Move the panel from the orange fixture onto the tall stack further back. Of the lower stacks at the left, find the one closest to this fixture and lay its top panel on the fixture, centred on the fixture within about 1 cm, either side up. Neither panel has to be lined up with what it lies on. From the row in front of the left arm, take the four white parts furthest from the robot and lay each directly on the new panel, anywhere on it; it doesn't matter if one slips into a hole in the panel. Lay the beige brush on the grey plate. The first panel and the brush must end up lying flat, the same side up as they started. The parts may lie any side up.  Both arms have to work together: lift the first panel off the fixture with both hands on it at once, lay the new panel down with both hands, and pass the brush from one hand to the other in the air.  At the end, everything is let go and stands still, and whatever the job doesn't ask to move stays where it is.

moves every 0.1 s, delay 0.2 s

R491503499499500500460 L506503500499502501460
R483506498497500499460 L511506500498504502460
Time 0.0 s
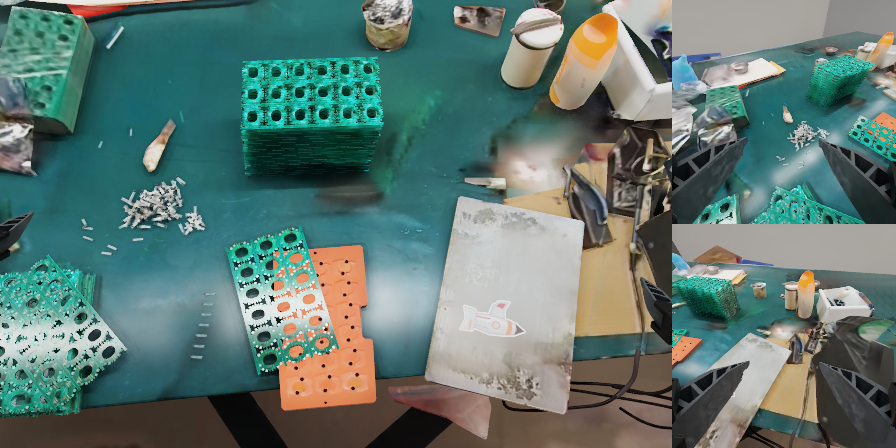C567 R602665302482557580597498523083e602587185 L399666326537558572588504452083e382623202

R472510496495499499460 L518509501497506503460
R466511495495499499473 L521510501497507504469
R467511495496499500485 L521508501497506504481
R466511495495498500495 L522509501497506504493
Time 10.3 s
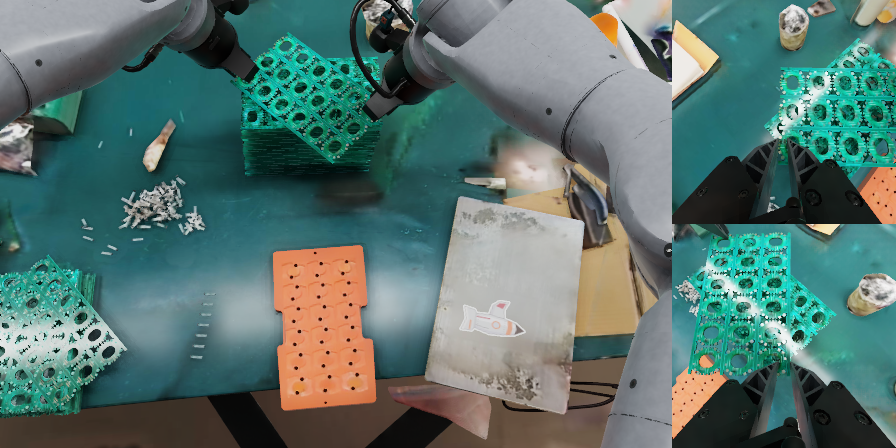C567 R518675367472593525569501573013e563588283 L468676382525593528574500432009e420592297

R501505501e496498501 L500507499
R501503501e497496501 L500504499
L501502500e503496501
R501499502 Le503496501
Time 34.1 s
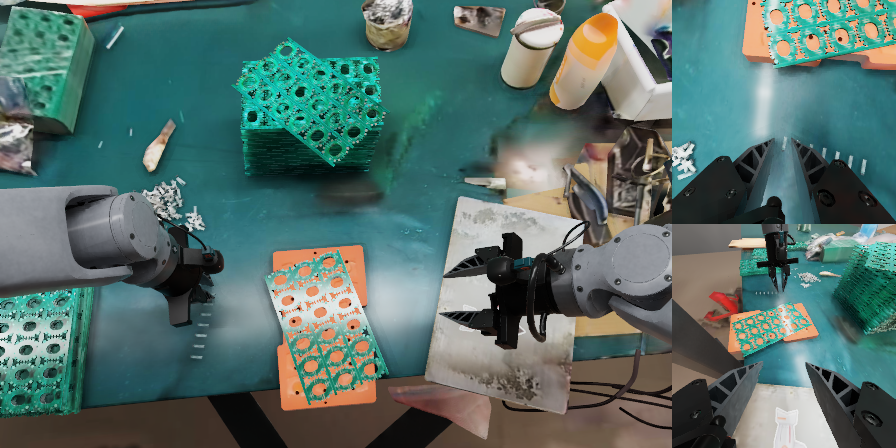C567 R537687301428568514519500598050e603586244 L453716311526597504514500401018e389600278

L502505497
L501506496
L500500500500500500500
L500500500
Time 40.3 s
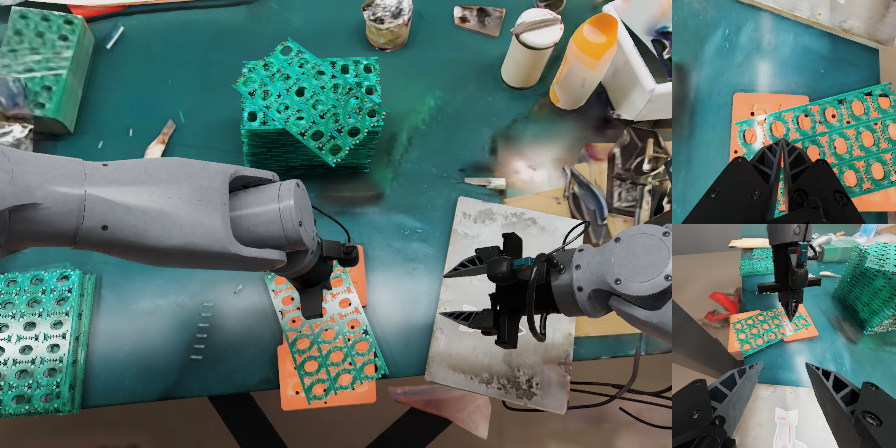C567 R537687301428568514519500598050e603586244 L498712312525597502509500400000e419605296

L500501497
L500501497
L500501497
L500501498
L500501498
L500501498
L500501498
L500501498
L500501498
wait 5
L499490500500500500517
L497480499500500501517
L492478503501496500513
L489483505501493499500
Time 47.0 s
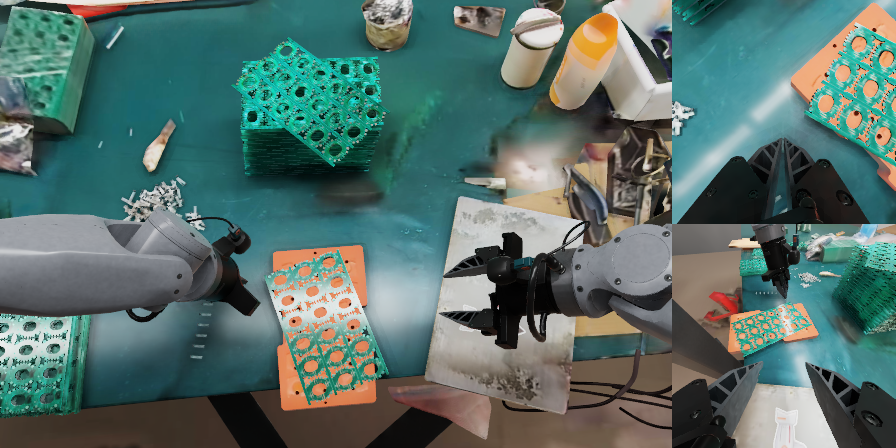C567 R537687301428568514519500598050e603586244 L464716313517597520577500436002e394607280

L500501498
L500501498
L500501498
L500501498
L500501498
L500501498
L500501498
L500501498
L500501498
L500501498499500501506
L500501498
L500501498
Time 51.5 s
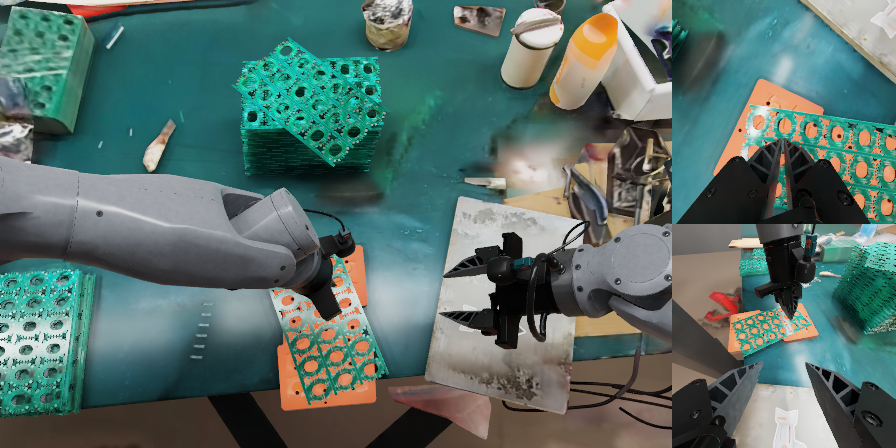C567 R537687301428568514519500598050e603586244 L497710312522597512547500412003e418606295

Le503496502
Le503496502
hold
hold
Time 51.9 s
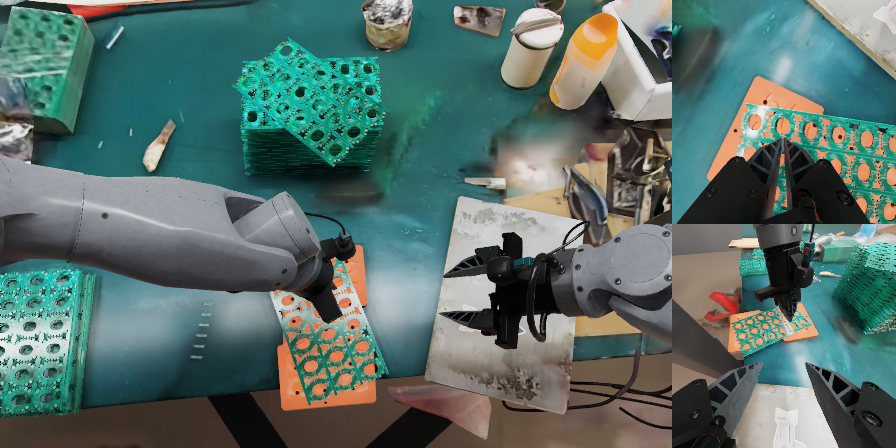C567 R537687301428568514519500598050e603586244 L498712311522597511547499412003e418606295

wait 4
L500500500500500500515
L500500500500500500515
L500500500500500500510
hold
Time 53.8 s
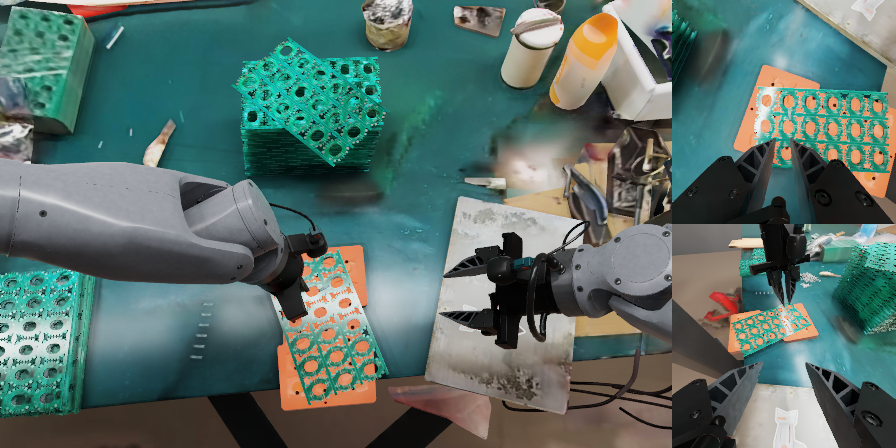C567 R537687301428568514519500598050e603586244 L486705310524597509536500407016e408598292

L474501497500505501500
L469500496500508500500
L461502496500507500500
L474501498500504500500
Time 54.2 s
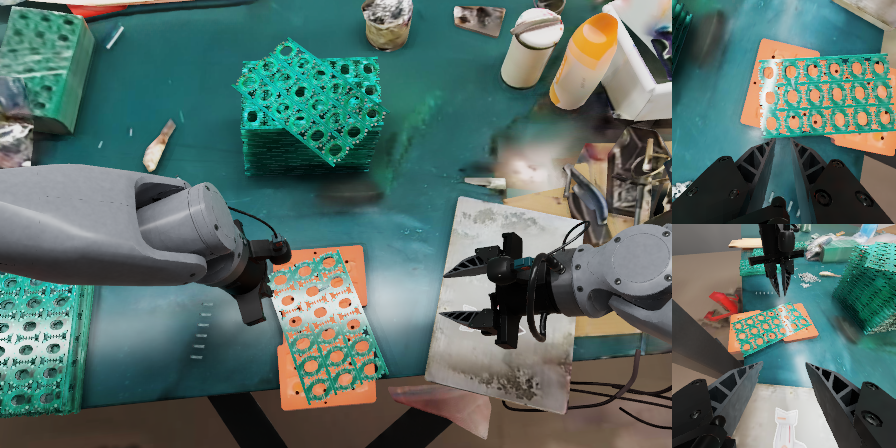C567 R537687301428568514519500598050e603586244 L475705308524597506527500404016e401594288

L477502498500503500500
L477503498500504500500
L474504497500503501500
L480503498500503500500e487501488
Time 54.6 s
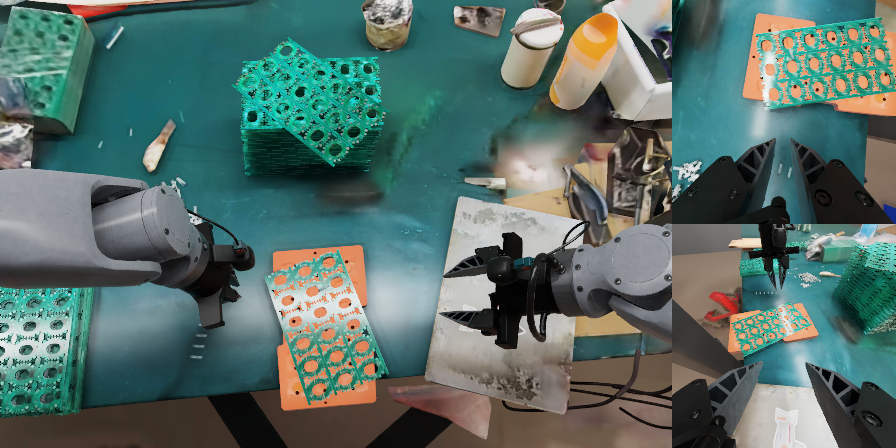C567 R537687301428568514519500598050e603586244 L464706307525597504519500402016e394591283

L485502498e489503489
L489503499
L490503499
L491503498
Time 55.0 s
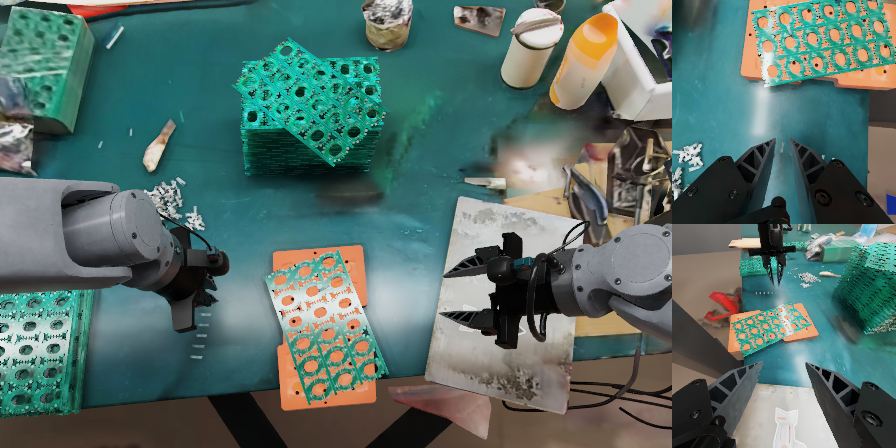C567 R537687301428568514519500598050e603586244 L456707307525597504515500401016e390591279

L492503499
L494502500
L493502500
L494502500
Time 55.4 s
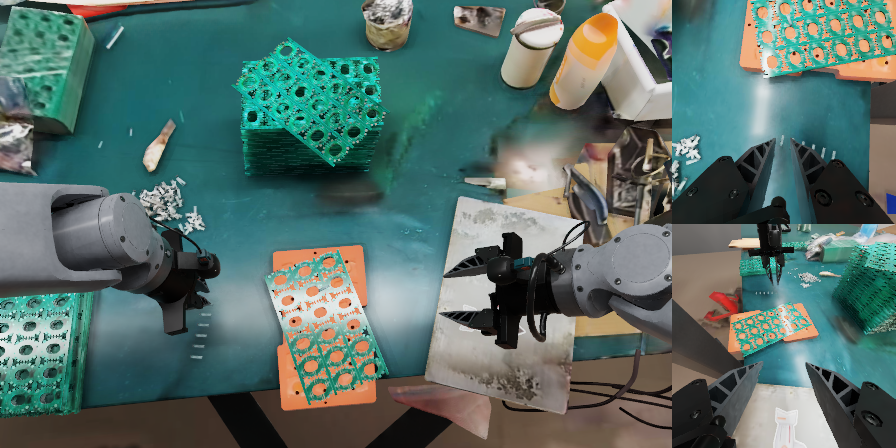C567 R537687301428568514519500598050e603586244 L453708306525597503516499401016e389591278

L494502500
L496501500
L498501500
hold
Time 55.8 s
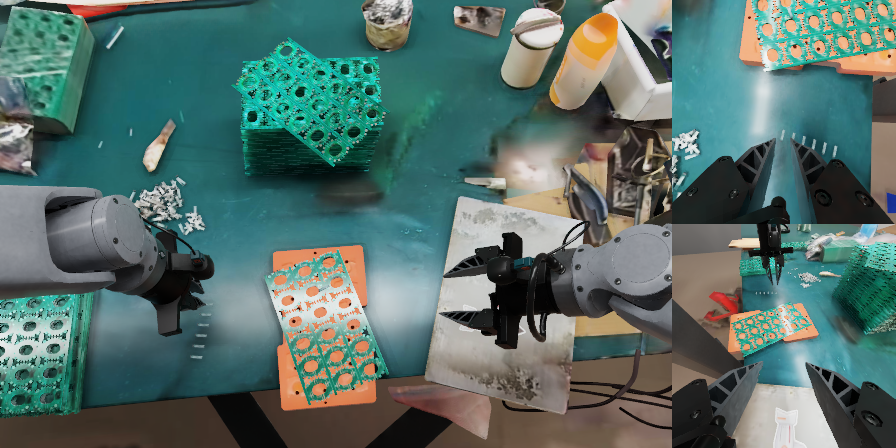C567 R537687301428568514519500598050e603586244 L451709306525597503516499401016e388591277

hold
L501506501500502500500
L503511501
L503512499500502501500
L503508498
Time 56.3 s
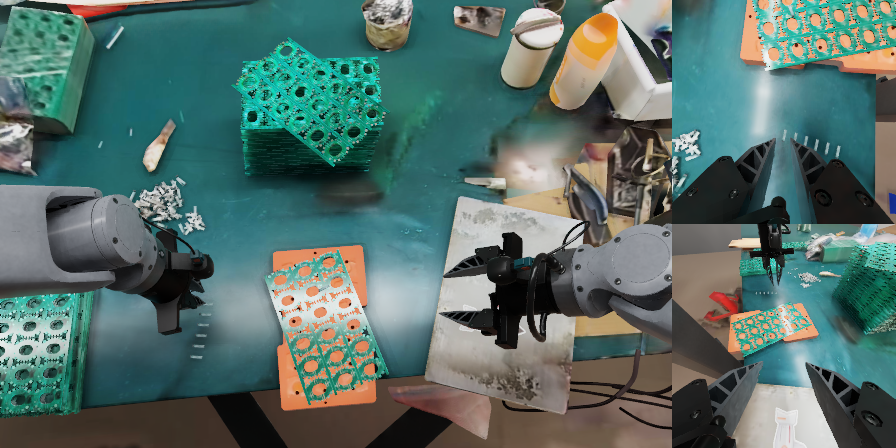C567 R537687301428568514519500598050e603586244 L452710306525597503515500401016e388591278

L503506499
L503506500
L503506500
L503506500
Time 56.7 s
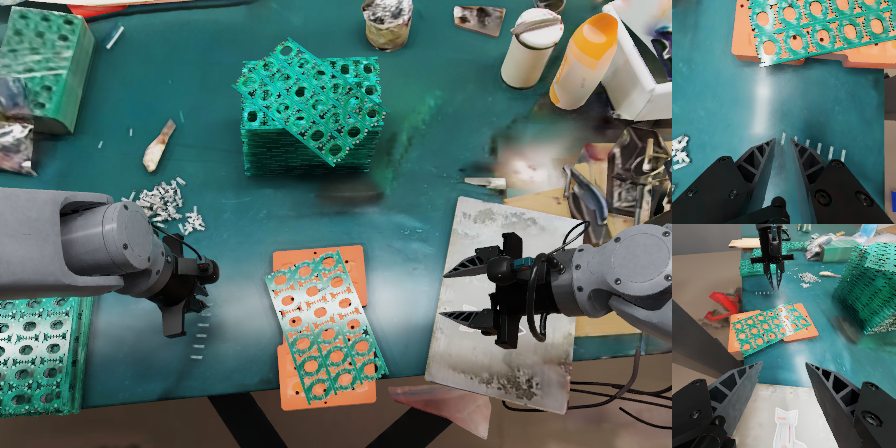C567 R537687301428568514519500598050e603586244 L452713306525597503513500401016e390593280

L502505500
L502504500
L502504500
L502502499500501499494
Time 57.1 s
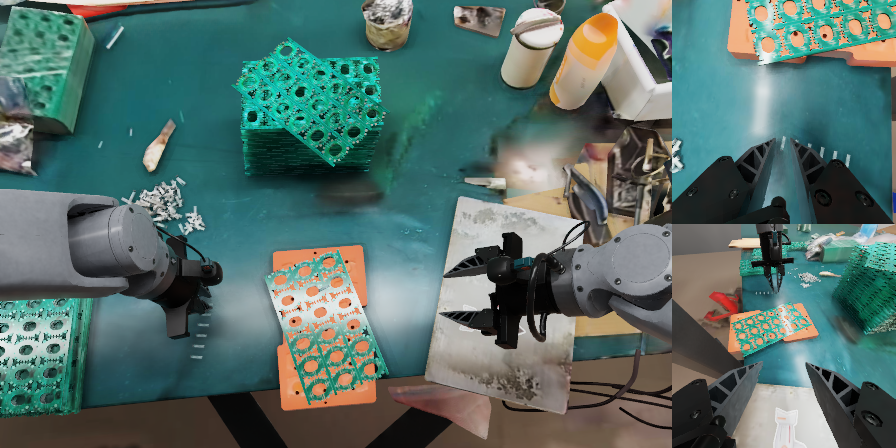C567 R537687301428568514519500598050e603586244 L453716306525597503513500401016e392594281

L502501499500501499494
L500501499500500500492
L499501499500500500493
L500501498499500500495
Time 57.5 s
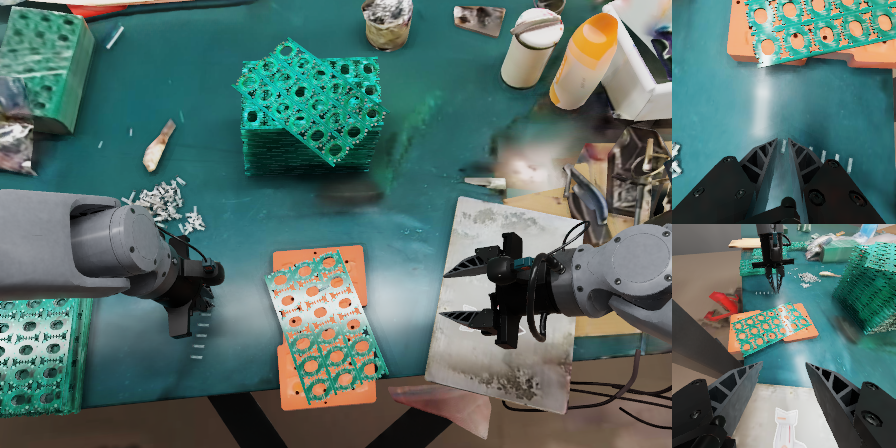C567 R537687301428568514519500598050e603586244 L454716307526597503512500401010e392595281

L500501498
hold
hold
L499501499500500501504
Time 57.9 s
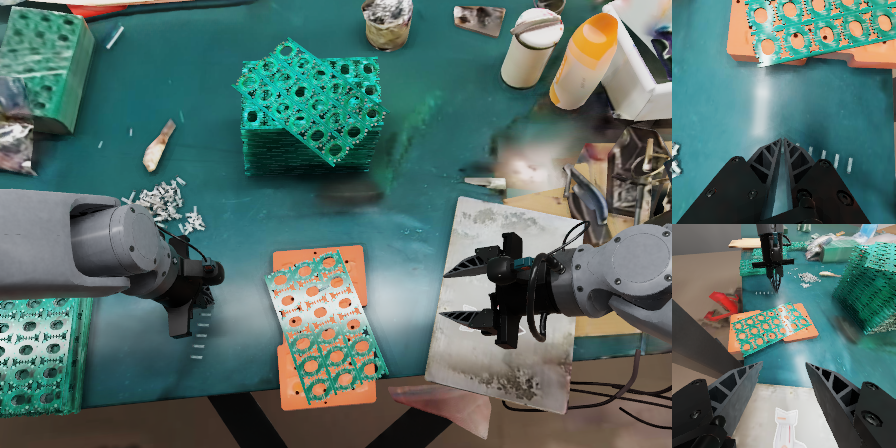C567 R537687301428568514519500598050e603586244 L454716307526597503513500401003e392595281

hold
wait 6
L501489499500501500506
L502477500
L516473503
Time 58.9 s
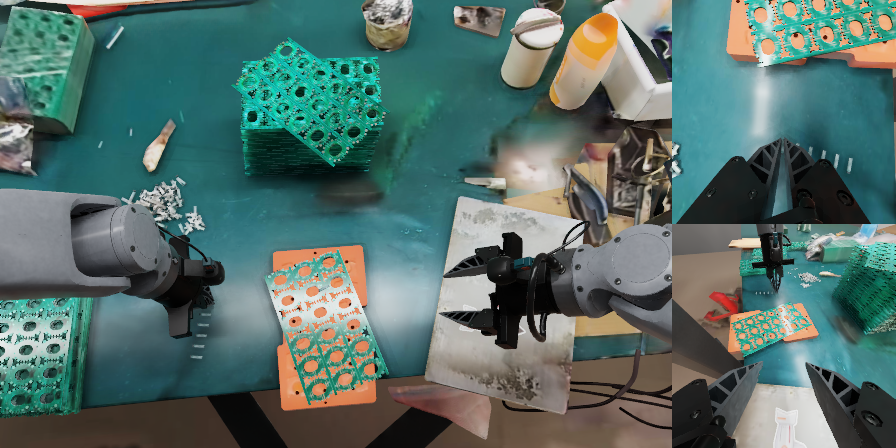C567 R537687301428568514519500598050e603586244 L454715306525597503512499401003e392594281

L529475503500501500500
L538484503
L539492504501502500500e517510514
L538498501e518515514
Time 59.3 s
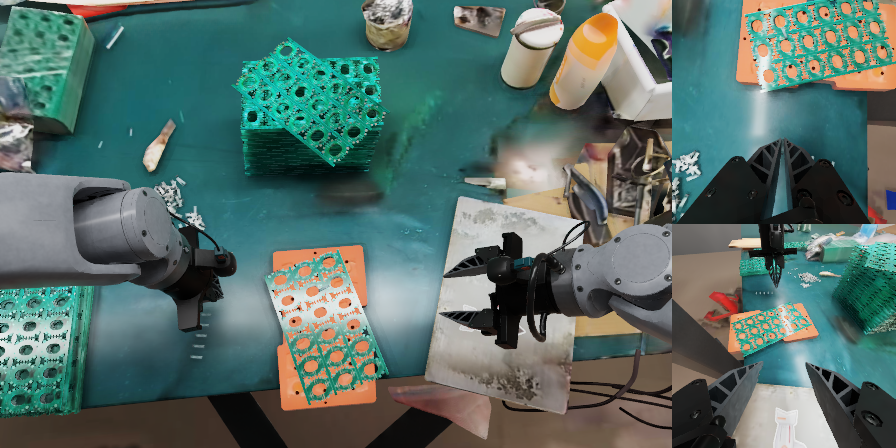C567 R537687301428568514519500598050e603586244 L461707307525597502512499401003e393591282

L539499500500502499500
L537499500
L533499500
L522500500
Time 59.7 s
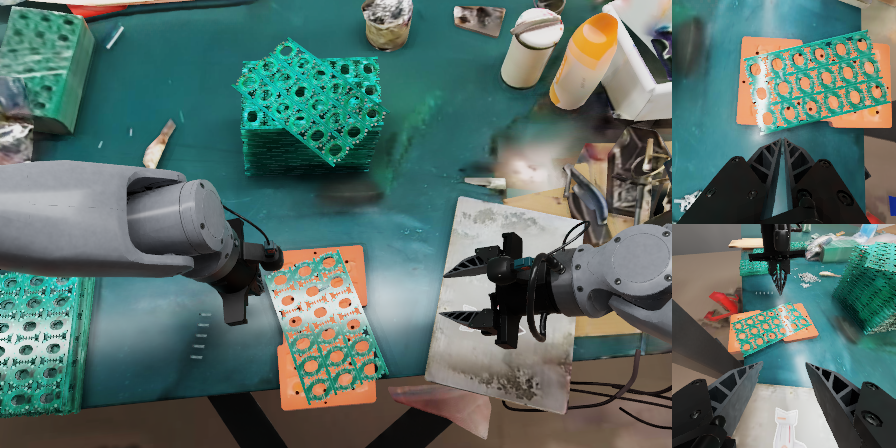C567 R537687301428568514519500598050e603586244 L476705308525597502510500400003e401595288

L516504500
L514507500
L515507499500501500500
L512505500
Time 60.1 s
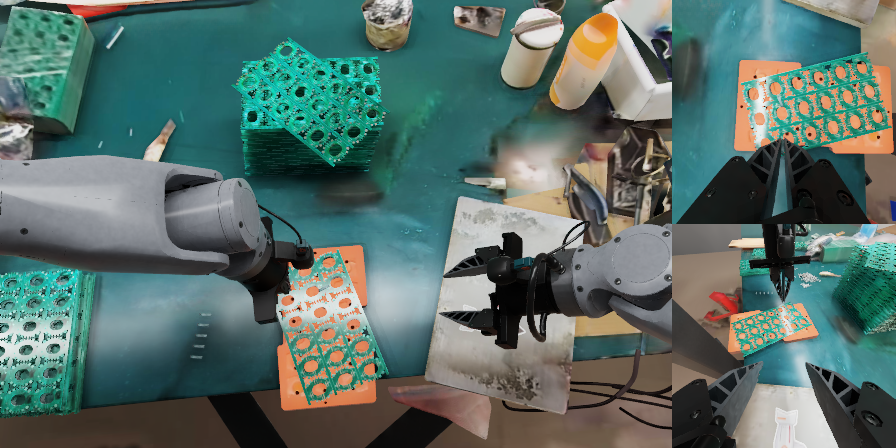C567 R537687301428568514519500598050e603586244 L484706309525597502509500400003e407597291

L507506500
L503507499
L502508499
L502507499
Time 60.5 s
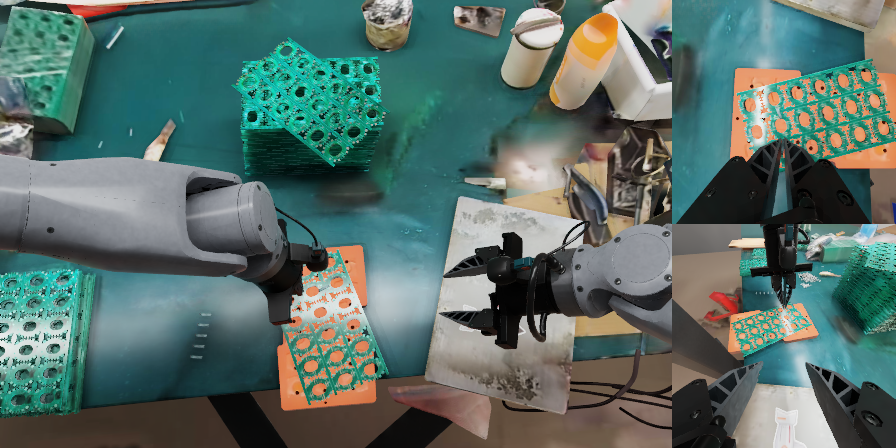C567 R537687301428568514519500598050e603586244 L488708309525597502509500400003e411600293

L501507499
L501507499e505499502
L500506499e505499502
L500503500
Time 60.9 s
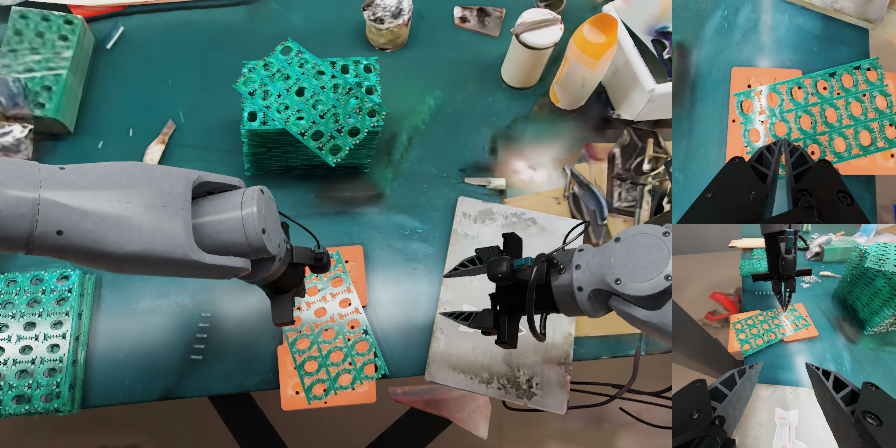C567 R537687301428568514519500598050e603586244 L489710309525597502509500400003e412601293

hold
hold
hold
hold
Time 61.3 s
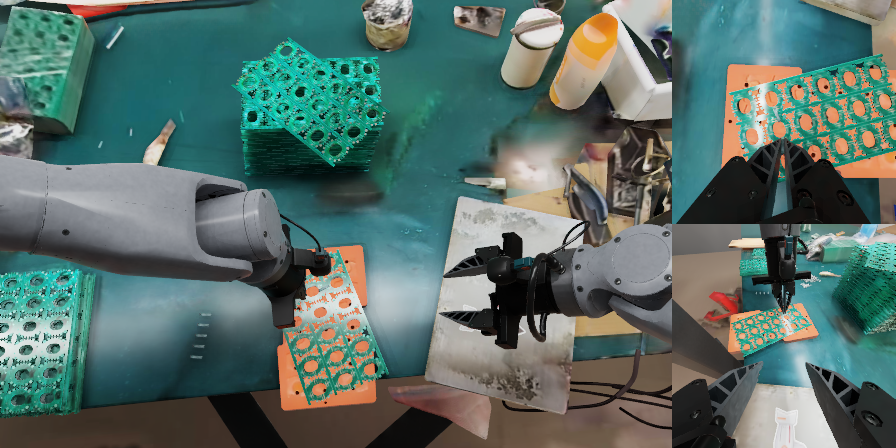C567 R537687301428568514519500598050e603586244 L489712309525597502508500400003e413601294

L500500500500500500515
L500500500500500500515
L500500500500500500510
hold
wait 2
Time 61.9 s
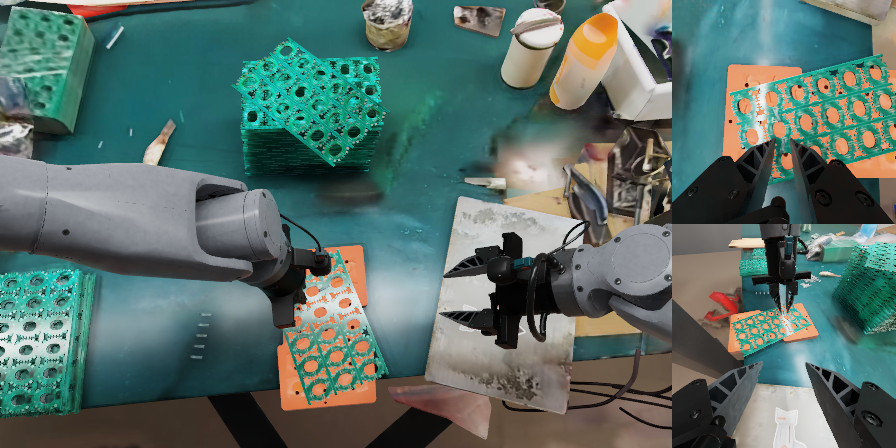C567 R537687301428568514519500598050e603586244 L489712309525597502508500400017e413600294

hold
L497489499
L495477499
L482479498
L471487497
L471495496499498501500
L471498496
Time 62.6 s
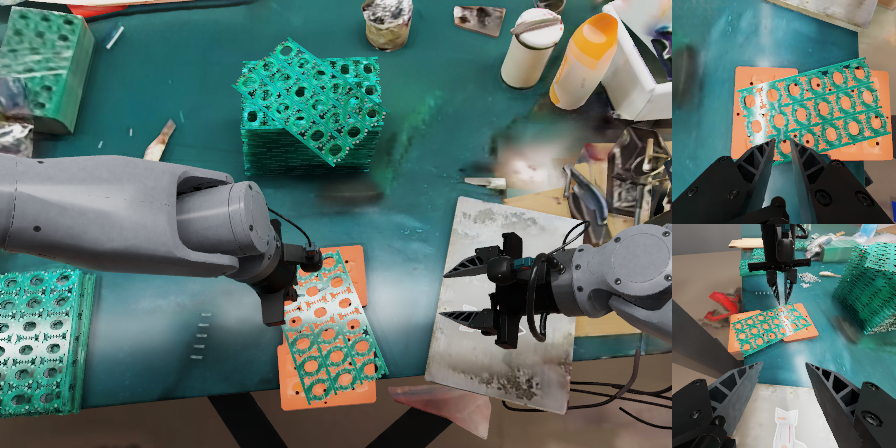C567 R537687301428568514519500598050e603586244 L484705308525597502508500400017e408596292

L467500494500499500500
L462502493500498500500
L474501495
L475502496e480501483
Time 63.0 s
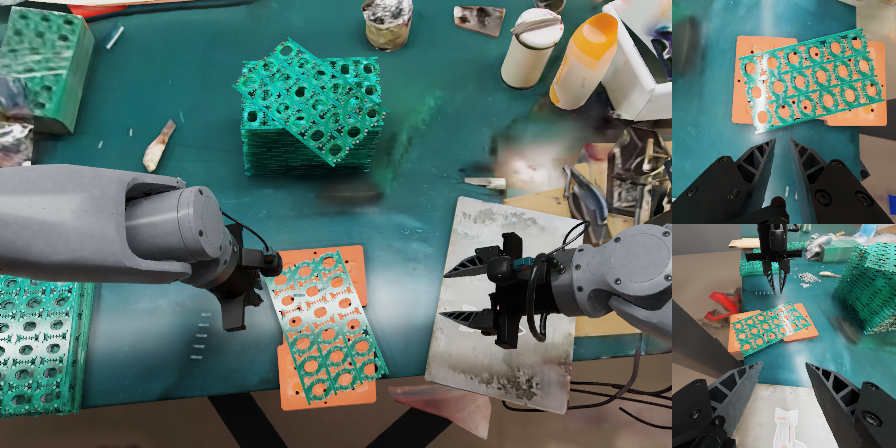C567 R537687301428568514519500598050e603586244 L470705305525597502510500401017e398594286

L474502496500499499500e479502481
L475503494
L479503494
L484502497500499500500
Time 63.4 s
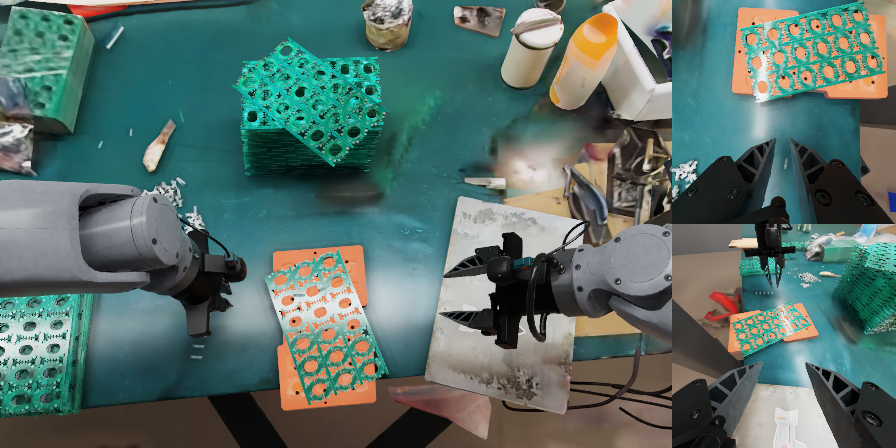C567 R537687301428568514519500598050e603586244 L461706304525597502511500401017e391593280

L487502498
L490502498
L492503498
L493502498
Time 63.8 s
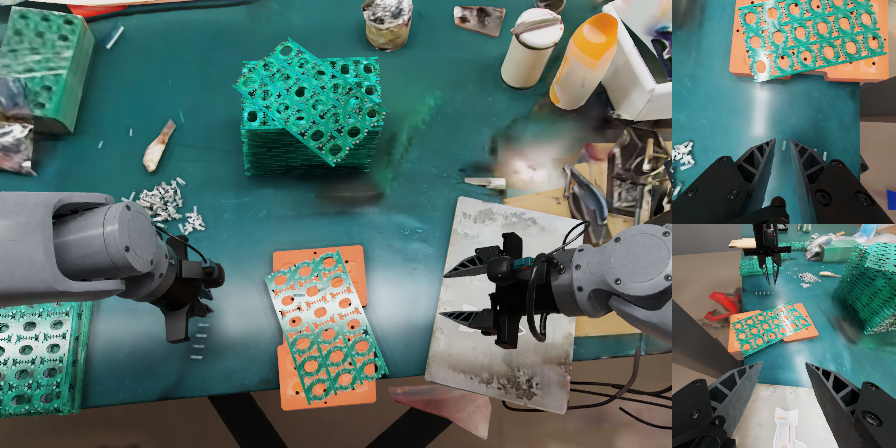C567 R537687301428568514519500598050e603586244 L455707303525597503512499401017e387593276

L493502499
L494502499
L494502500
L494502500
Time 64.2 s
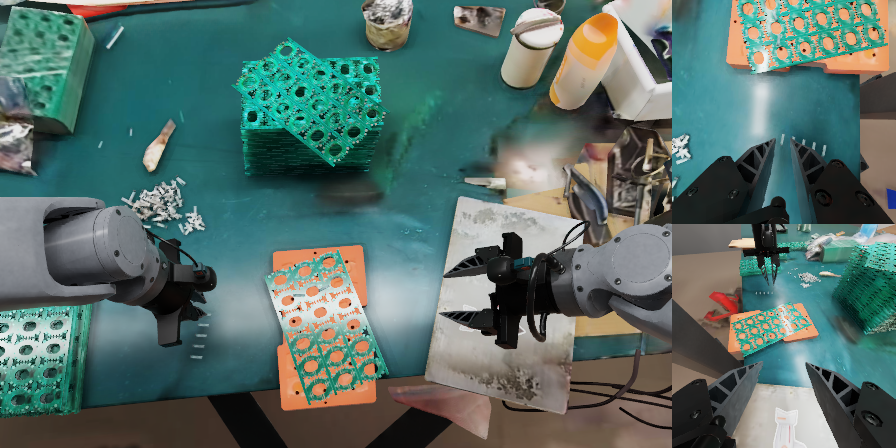C567 R537687301428568514519500598050e603586244 L453708302525597502512499401017e386593275

L496501500
L498500500
hold
hold
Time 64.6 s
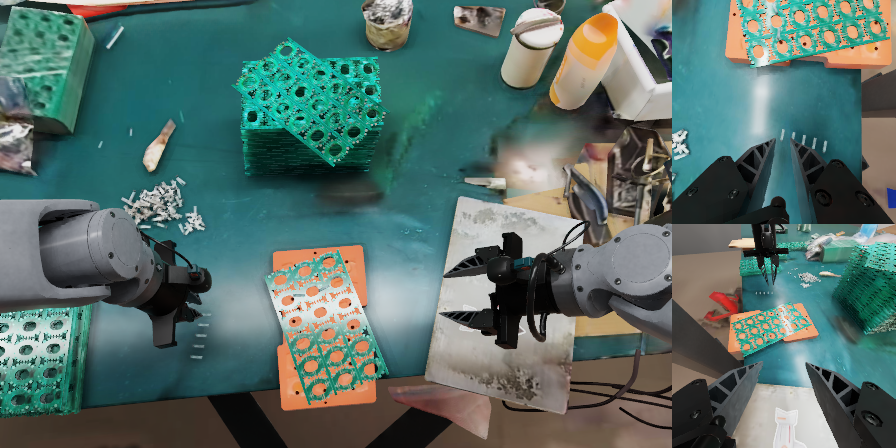C567 R537687301428568514519500598050e603586244 L451709302525597502512499401017e385593274

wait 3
L501506500
L503510500500502500500
L503512499
L502509500
L502507500
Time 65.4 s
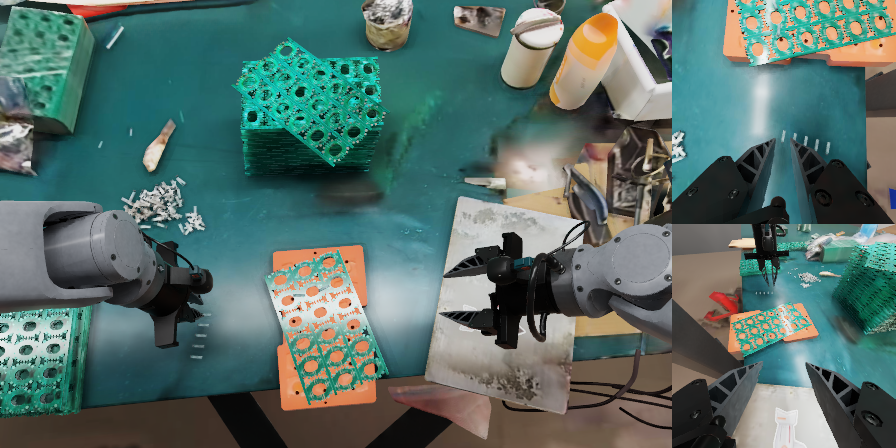C567 R537687301428568514519500598050e603586244 L451711302525597502511500401017e386594275

L503506500
L503506500
L503506500
L502505500
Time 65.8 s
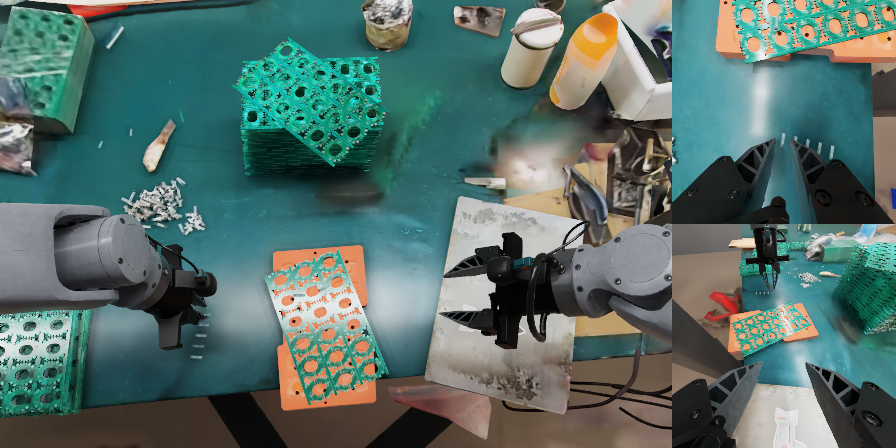C567 R537687301428568514519500598050e603586244 L452714302525597502511499401017e388595277

L502504500
L502504500
L502503500500501500494
L502502500500501500494
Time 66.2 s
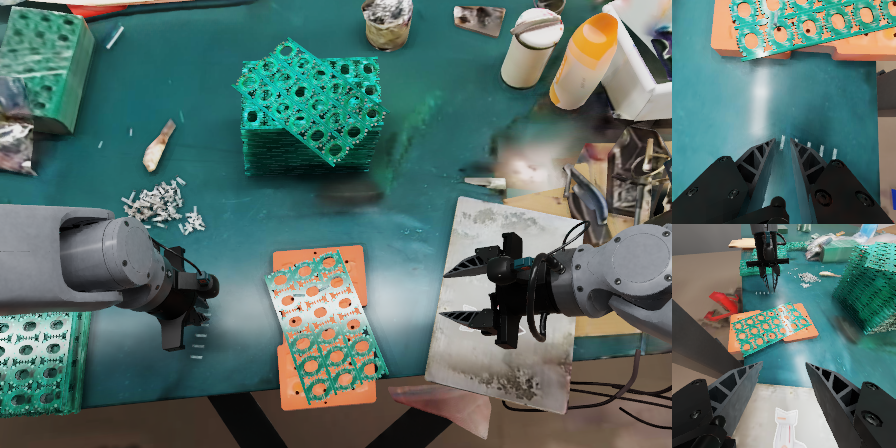C567 R537687301428568514519500598050e603586244 L452716302525597502511499401017e389596278

L501501500500500500491
L501501499500500500493
L501501498500500500495
L500501498
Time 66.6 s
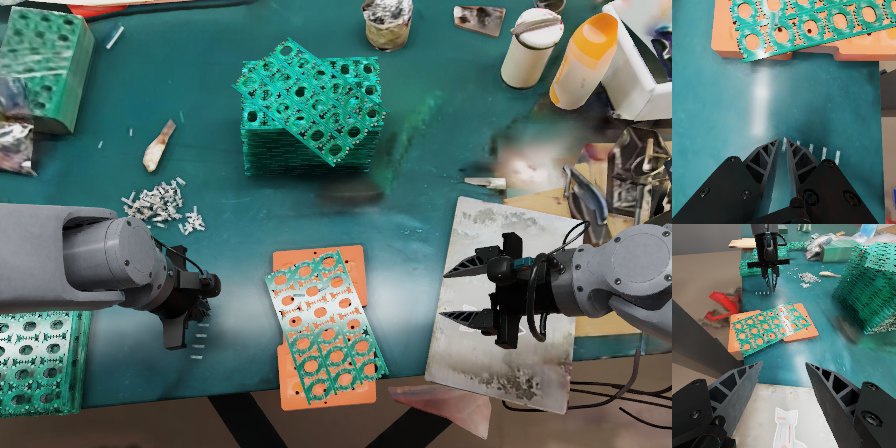C567 R537687301428568514519500598050e603586244 L453716303525597503510500401005e389596278

L500501498
hold
L500501498499500500504
hold
hold
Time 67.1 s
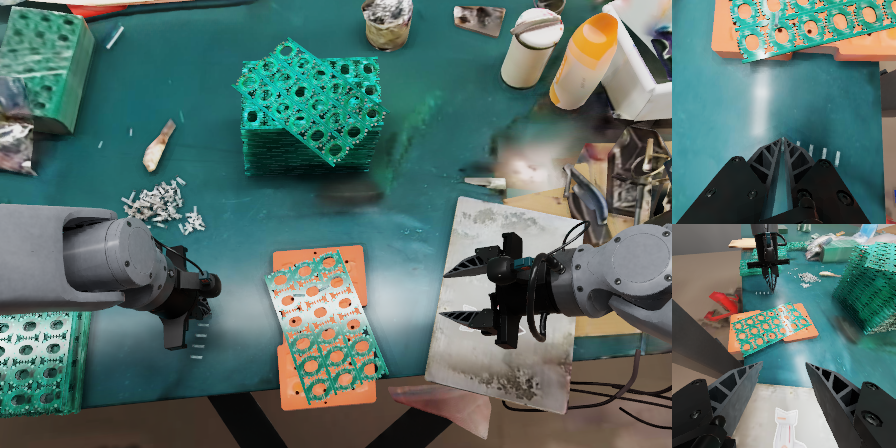C567 R537687301428568514519500598050e603586244 L453716303525597503510500400003e389596278

hold
L501488500500500500506
L503476500
L517473502501501500500
L529478502
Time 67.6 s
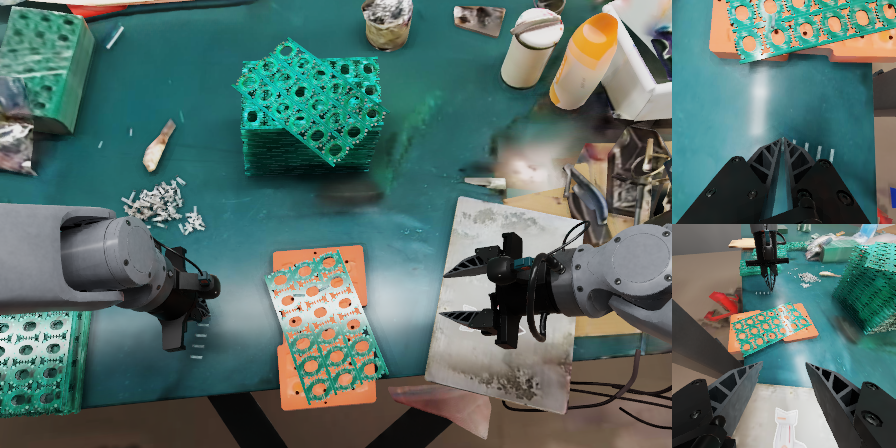C567 R537687301428568514519500598050e603586244 L453714302525597501510499400003e389595278

L528484502
L530491501e510507509
L534496500e515512513
L540497497
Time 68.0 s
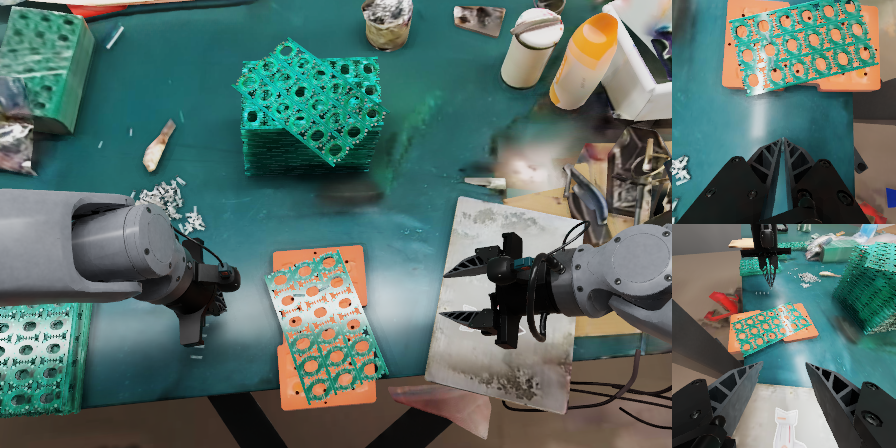C567 R537687301428568514519500598050e603586244 L462706302524597502510499400003e391594280

L526498498
L527499499
L532499499
L537498499
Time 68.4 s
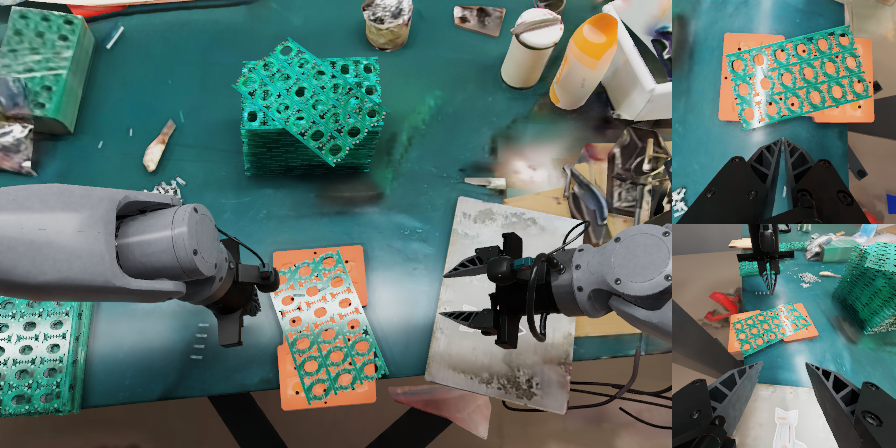C567 R537687301428568514519500598050e603586244 L474705301525597502509499400003e397597285

L524498499
L519502500
L518505500
L518505499500501499500
